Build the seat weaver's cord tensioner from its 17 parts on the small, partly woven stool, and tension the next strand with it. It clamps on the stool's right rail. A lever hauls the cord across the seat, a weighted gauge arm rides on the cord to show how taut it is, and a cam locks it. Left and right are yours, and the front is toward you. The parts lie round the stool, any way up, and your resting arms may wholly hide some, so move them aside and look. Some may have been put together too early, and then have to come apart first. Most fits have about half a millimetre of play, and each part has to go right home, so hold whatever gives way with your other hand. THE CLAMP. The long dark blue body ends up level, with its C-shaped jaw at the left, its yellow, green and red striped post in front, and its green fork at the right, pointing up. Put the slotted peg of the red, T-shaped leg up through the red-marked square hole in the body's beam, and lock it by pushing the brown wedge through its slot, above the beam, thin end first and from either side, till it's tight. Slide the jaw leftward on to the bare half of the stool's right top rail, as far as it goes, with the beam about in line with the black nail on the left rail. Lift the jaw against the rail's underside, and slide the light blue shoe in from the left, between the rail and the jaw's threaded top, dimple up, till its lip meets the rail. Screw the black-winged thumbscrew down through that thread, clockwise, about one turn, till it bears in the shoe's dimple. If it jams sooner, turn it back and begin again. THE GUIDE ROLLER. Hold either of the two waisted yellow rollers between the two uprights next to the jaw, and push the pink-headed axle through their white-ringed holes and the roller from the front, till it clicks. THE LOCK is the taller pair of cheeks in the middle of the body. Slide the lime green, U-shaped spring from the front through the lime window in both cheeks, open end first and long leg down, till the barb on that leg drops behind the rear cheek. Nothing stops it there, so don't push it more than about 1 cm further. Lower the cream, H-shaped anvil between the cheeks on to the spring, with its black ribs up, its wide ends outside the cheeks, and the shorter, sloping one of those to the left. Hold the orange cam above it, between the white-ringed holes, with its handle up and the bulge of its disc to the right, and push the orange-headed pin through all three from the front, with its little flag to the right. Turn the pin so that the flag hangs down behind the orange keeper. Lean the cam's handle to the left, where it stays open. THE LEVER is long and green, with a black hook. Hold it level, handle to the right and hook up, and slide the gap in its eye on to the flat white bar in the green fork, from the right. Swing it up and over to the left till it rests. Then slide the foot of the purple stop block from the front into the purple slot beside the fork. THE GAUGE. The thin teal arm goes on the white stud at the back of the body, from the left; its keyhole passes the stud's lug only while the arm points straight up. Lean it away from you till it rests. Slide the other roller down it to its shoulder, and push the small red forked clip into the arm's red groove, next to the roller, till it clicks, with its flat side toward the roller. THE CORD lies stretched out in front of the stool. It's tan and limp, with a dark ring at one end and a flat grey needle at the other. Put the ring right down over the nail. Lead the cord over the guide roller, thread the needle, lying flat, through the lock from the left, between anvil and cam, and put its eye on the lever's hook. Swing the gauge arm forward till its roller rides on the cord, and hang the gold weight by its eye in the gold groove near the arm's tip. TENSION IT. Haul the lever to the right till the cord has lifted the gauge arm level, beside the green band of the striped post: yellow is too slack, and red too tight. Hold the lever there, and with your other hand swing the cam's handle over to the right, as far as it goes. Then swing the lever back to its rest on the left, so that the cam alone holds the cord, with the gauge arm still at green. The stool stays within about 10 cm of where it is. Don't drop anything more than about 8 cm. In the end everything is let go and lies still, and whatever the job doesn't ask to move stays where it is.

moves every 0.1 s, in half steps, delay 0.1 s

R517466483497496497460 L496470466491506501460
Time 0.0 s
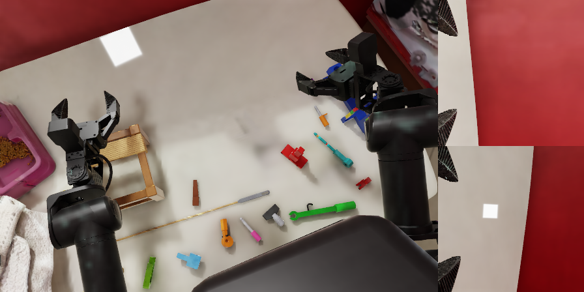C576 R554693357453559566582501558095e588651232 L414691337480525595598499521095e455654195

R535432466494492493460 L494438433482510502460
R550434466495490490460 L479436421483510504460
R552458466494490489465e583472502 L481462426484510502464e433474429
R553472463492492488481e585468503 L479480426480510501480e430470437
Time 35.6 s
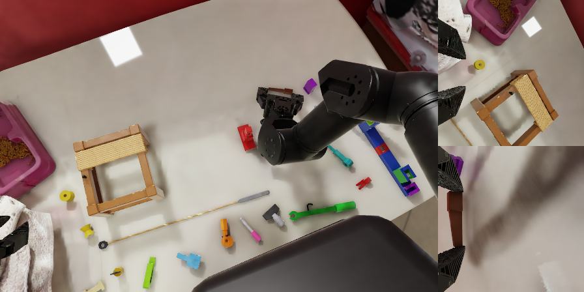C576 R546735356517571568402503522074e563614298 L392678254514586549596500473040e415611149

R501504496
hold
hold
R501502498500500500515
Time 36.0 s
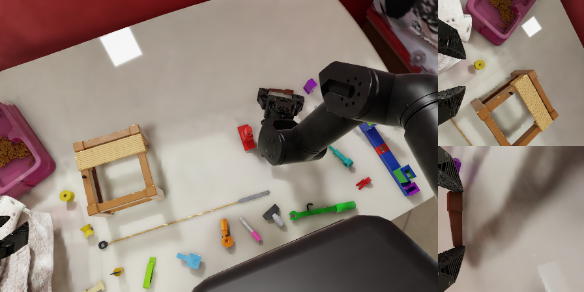C576 R547736356518571568403503522074e564615297 L392678254514586549596500473040e415611149

R501502498500500500515
R503502499500500500513
R502500501502500501507
hold
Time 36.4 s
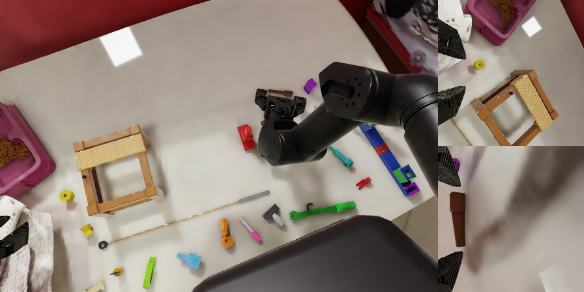C576 R547736355517571568403503522087e564615297 L392678254514586549596500473040e415611149

hold
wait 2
R495484490
R492470477
R488452470
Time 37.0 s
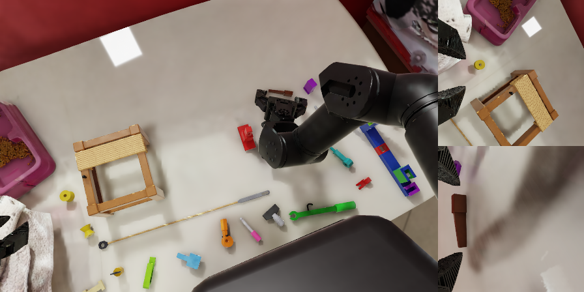C576 R547735353517571568403502522088e564614298 L392678254514586549596500473040e415611149

R490440470
R493460484
R496484499
R500496504
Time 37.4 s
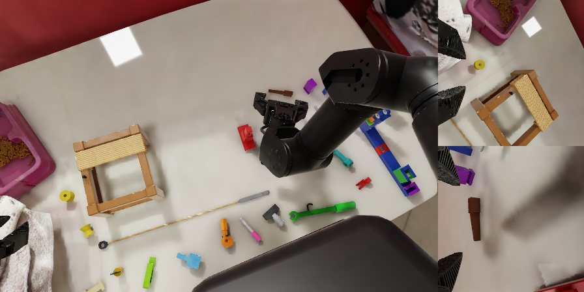C576 R545727349517571568402502522088e564608301 L392678254514586549596500473040e415611149

hold
Re510500502
Re510500502
R504502500
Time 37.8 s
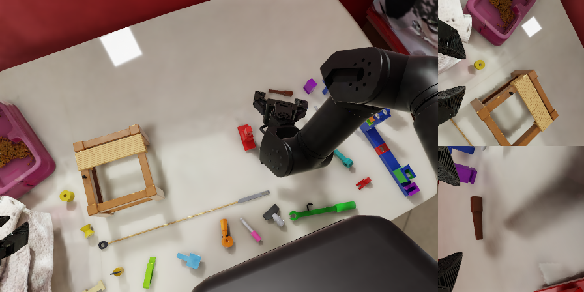C576 R545726349517571569402502522088e564608301 L392678254514586549596500473040e415611149

hold
hold
hold
hold
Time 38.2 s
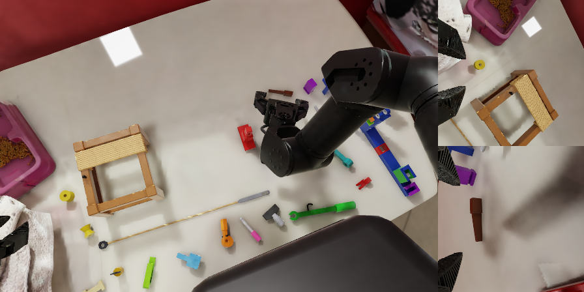C576 R545727349517571568403502522088e564608301 L392678254514586549596500473040e415611149

hold
hold
R511456489495506502466
R521412478492514505466
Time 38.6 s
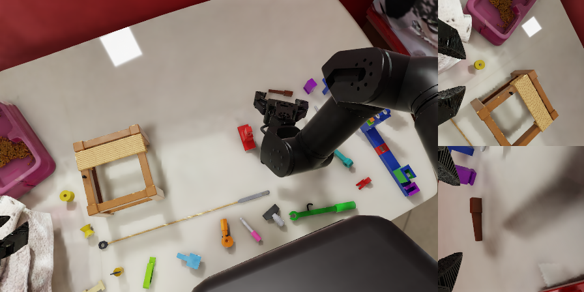C576 R546725347518572566403503523083e567604303 L392678254514586549596500473040e415611149

R538390485492522510471
R556396483491528513486
R579416479486532514500
R585430479486534514500
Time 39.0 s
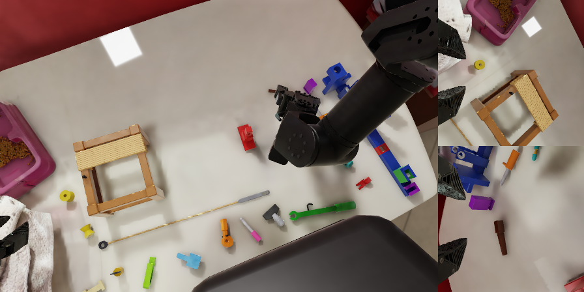C576 R555708342523578558407499538054e578590306 L392678254514586549596500473040e415611149

R582450482489532513500
R571466482489528513500
R564474484491524512500e570460480
R563478488492524510500e563464475
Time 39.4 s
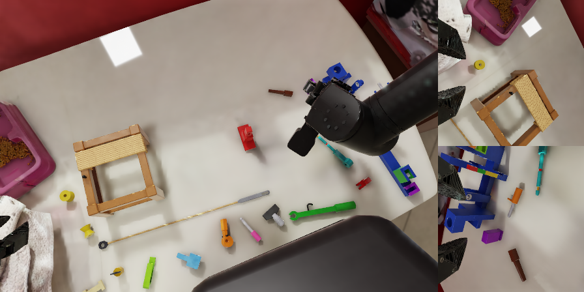C576 R571700337527585545417496556054e597580304 L392678254514586549596500473040e415611149

R566482485490524509500
R563486486492524510500
R566494485492524510500
R569498482489526511500
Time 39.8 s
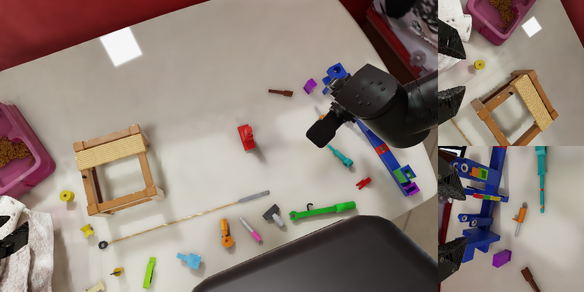C576 R583698333527590534427496569054e611575298 L392678254514586549596500473040e415611149

R566500485490524509500
R564506488493524508500
R565514487492526510500
R564516484490524509500
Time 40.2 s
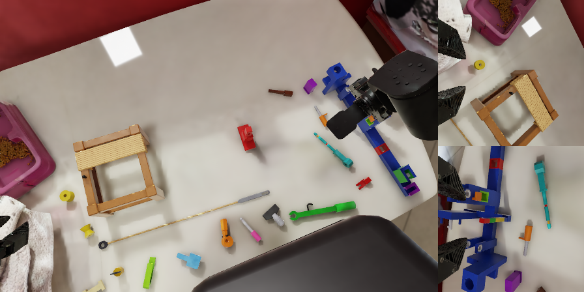C576 R595699329525594523440497580054e623574289 L392678254514586549596500473040e415611149

R539508494496514505500
R526514499499510504500
R520524499497508503500
R523528496497508501500
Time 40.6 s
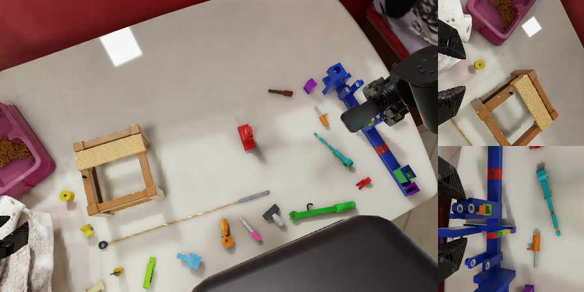C576 R603703327524596517448498585054e628575284 L392678254514586549596500473040e415611149

R517524496497504501500
R513520494497504501500
R511516498
R508514497497502501500
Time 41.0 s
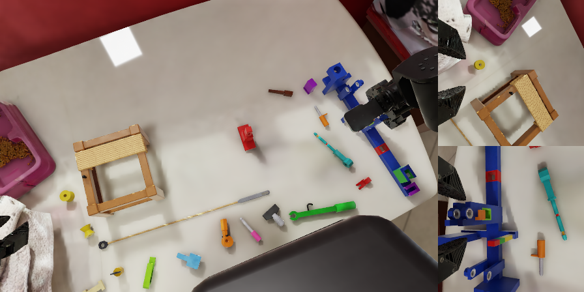C576 R606707327523596515451498587054e628577284 L392678254514586549596500473040e415611149

R508512497
R508512501499504502500
R507512498
R505508498
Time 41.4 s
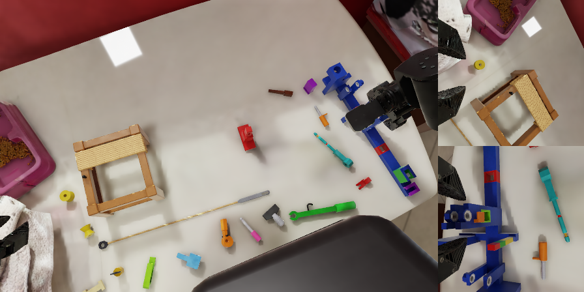C576 R608709327523596514453499588054e628578284 L392678254514586549596500473040e415611149

R501504496
hold
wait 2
R502522501
R504544501
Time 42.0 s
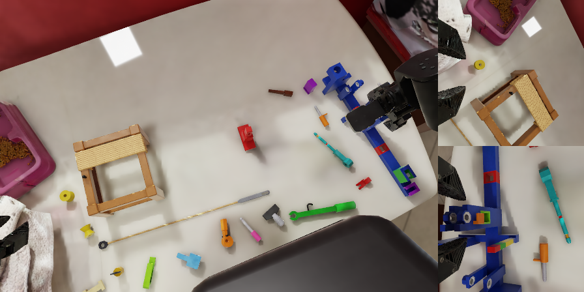C576 R608711327522597514453498588054e627579285 L392678254514586549596500473040e415611149

R508554497496500499500
R507556494
R508548497497498501500
R506540496
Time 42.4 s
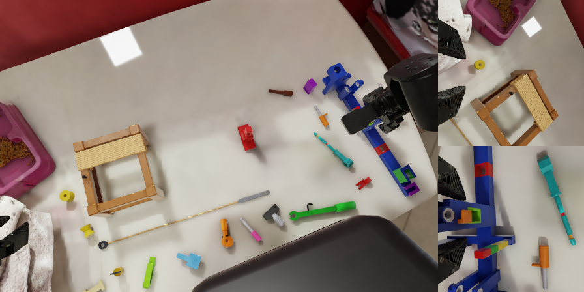C576 R609722327521597513453499588054e623584289 L392678254514586549596500473040e415611149

R510532497
R506528500
R504518500
R501506498
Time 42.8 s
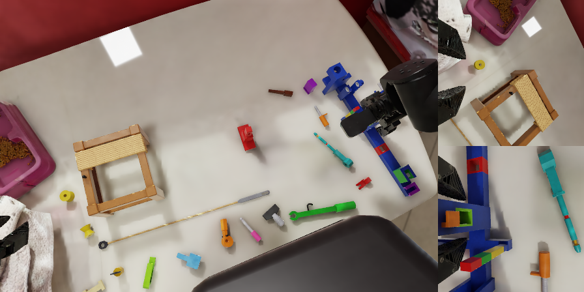C576 R611726327521597512453499588054e621587290 L392678254514586549596500473040e415611149

R498500499500500500460
R498500499500500500460
R499500502500500500460
R497500501500500500465
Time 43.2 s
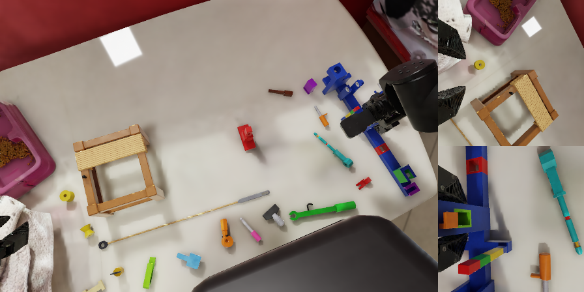C576 R611727327522597512453500588036e620587291 L392678254514586549596500473040e415611149

R497500501500500500465
R497500501500500500465
R500480500
R500460500
R502448507
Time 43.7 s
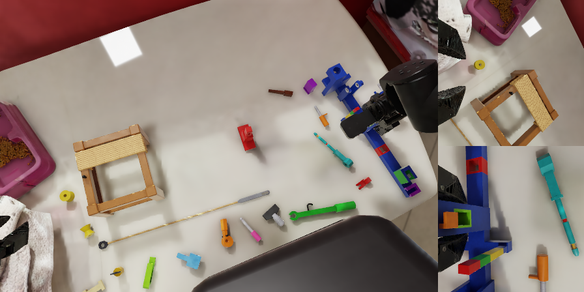C576 R611725326522597511453501588036e621586290 L392678254514586549596500473040e415611149

R501444513
R500464511
R500484511
R500496504
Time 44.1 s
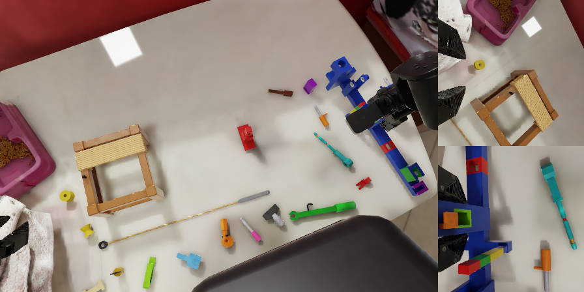C576 R611717327521597511453500588036e626581286 L392678254514586549596500473040e415611149

R503498503
R503498503
R501498503
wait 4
R486456497502494501490
R471414493502488501490
R441402492503484503490
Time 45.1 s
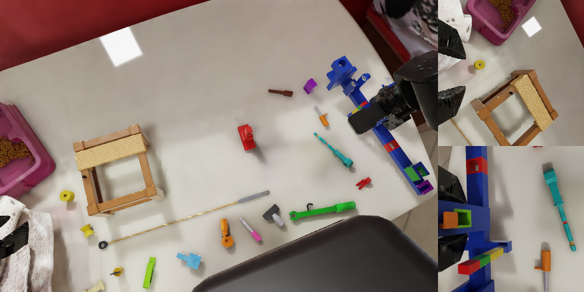C576 R610712325523597512450501587036e628579284 L392678254514586549596500473040e415611149

R423408494503482503490
R407422486501478503490
R402434481503478503490e499492502
R411452481502478501490e488496515
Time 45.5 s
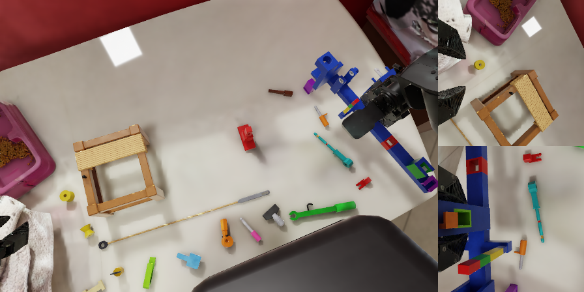C576 R595695322520597515439500579036e632574279 L392678254514586549596500473040e415611149

R422470479499482502490
R430480475498484499490
R455488483500490500490
R453492482498488499490
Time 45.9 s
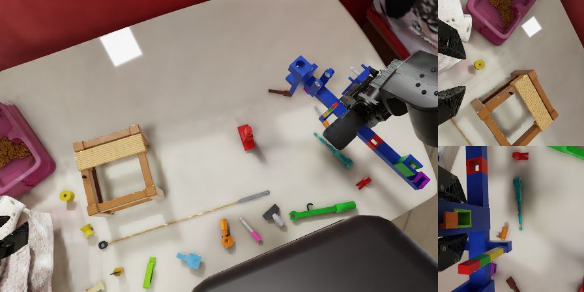C576 R581688319518597519430499572036e628572284 L392678254514586549596500473040e415611149

R441492480498486499490
R423488477499482502490
R451496481498488499490
R454500480498488499490
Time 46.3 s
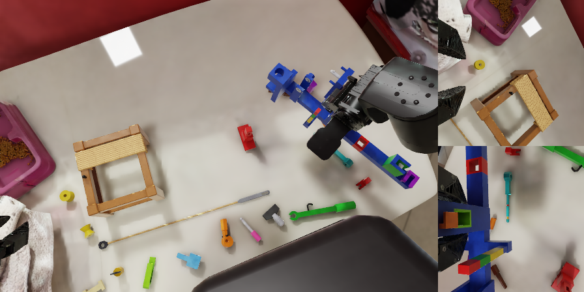C576 R570686316516597520424499566036e620571291 L392678254514586549596500473040e415611149

R442502478498486499490
R425500473497482501490
R450502479498488499490
R452506479500488500490e448502529
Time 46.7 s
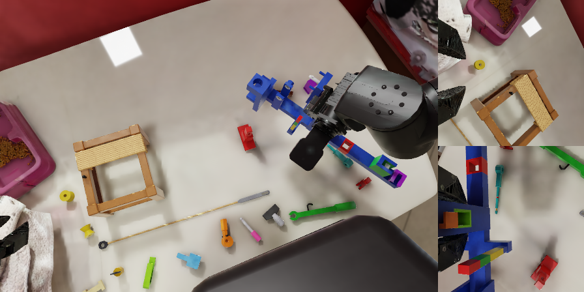C576 R559685313515597521419499559036e611571297 L392678254514586549596500473040e415611149

R440512477498486499490
R424510475498480499490
R453508482498488499490
R457514479498490499490
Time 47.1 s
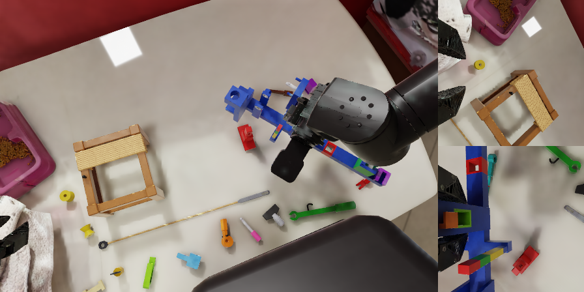C576 R547687309512597522413499550036e598573303 L392678254514586549596500473040e415611149

R444520478498488499490
R427522474498482499490
R454516480498488499490
R457522479500490500490
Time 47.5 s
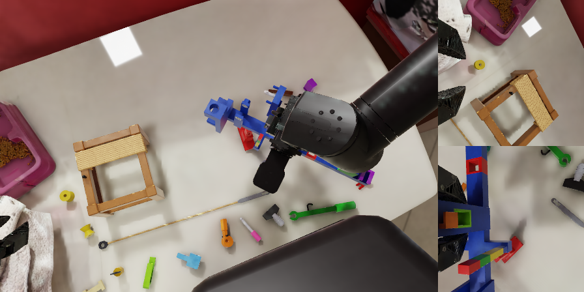C576 R536690306511597523410500543036e587577306 L392678254514586549596500473040e415611149

R448530480500488500490
R431534473497484501490e422522508
R455522483497490501490e447510505
R457526483500490500490
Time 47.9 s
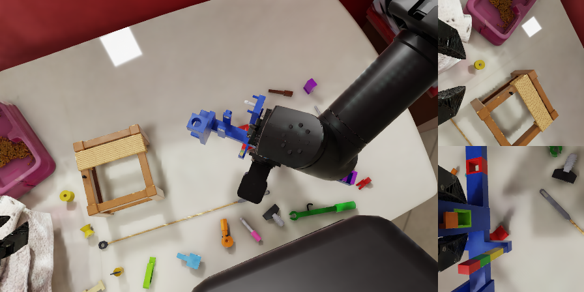C576 R526695303509597524407500536036e576581308 L392678254514586549596500473040e415611149

R451538481500488500490
R439548474498484499490
R462532483498490499490
R467536485498492499490
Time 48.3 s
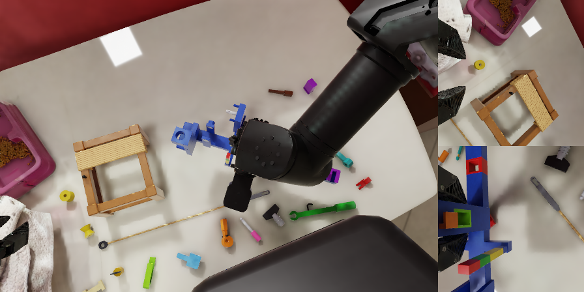C576 R518701301508597525404500529036e568585307 L392678254514586549596500473040e415611149

R461550485500492500490
R452560479500488500490
R471540480498492499490
R484542487498496499490
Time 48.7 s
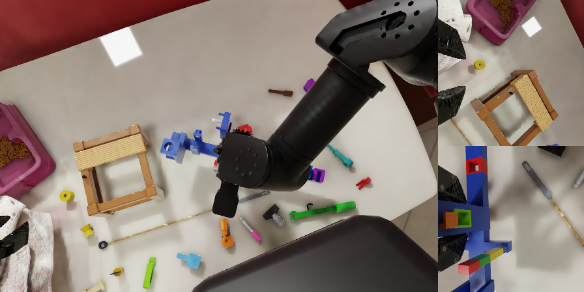C576 R510710298506597525403500523036e560592305 L392678254514586549596500473040e415611149

R486550492498496499490
R487552489
R490542487500496500490e496542488
R489534489e502538488
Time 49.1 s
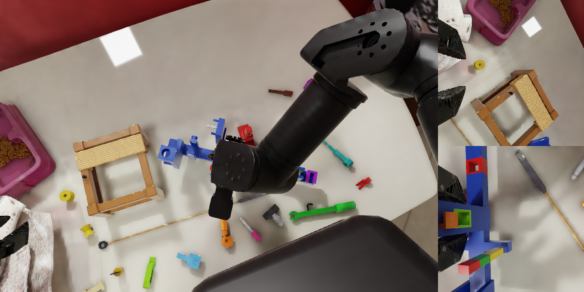C576 R508718298506596526402500521036e557597304 L392678254514586549596500473040e415611149

R497526486
R499520491
R496518494
R498518495
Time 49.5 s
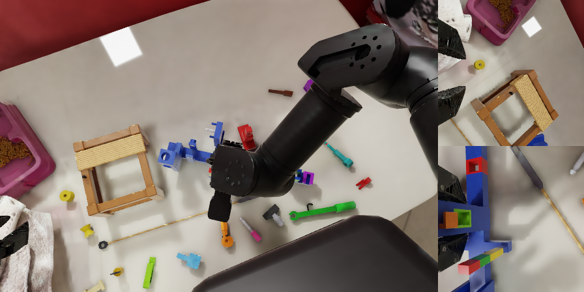C576 R507723298506597526402500521036e557603302 L392678254514586549596500473040e415611149

R498518493e513524494
R498518493e517526494
R503520493
R502516494
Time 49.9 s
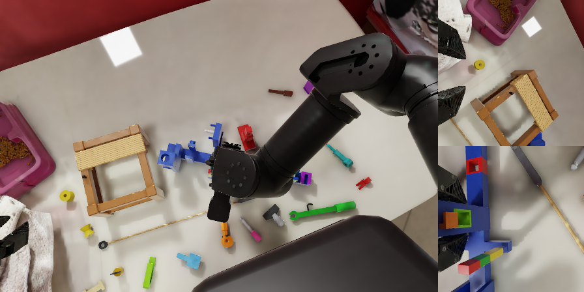C576 R507726297506597526402501520036e558606301 L392678254514586549596500473040e415611149

R500508496
R498502495
R498502495
R498502495
R498502495
R500502496
R500502496
R501502496
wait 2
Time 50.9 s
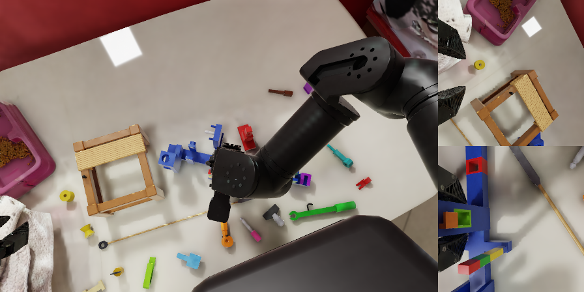C576 R507727297505597526402500520036e558607301 L392678254514586549596500473040e415611149

hold
R501500498498498499515
R501500498498498499515
R502500501500500500513
R502498505502502501506
hold
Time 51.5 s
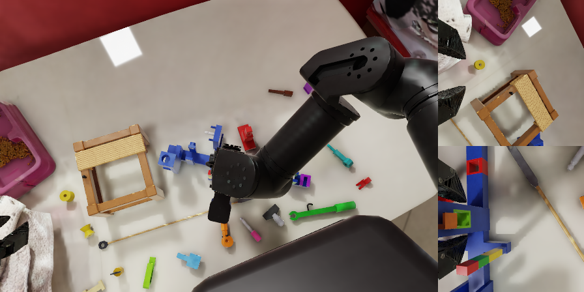C576 R507727297505597525402500520048e558607301 L392678254514586549596500473040e415611149

hold
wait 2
R499480497
R498460495
R494440493
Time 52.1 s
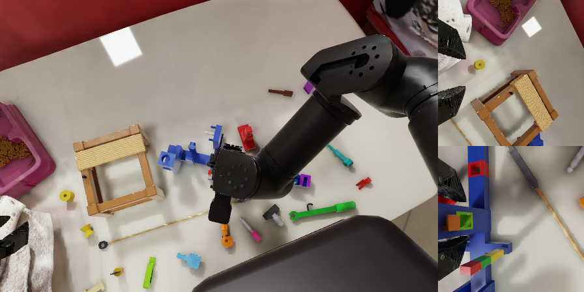C576 R507723296506597525402500520049e559605301 L392678254514586549596500473040e415611149

R492430493
R493454495
R496482500
hold
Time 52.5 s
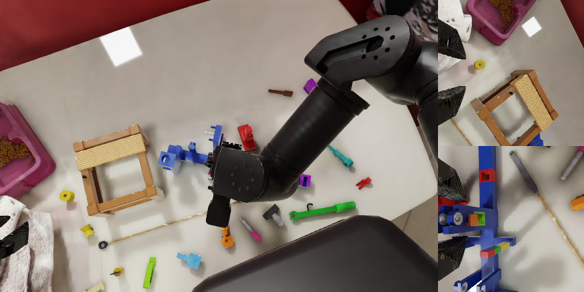C576 R506715295505597525402500520049e559600303 L392678254514586549596500473040e415611149

hold
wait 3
R498476493 L530478505496500500513
R496452488 L560458510493498502513
R492448488 L572466526497500503510
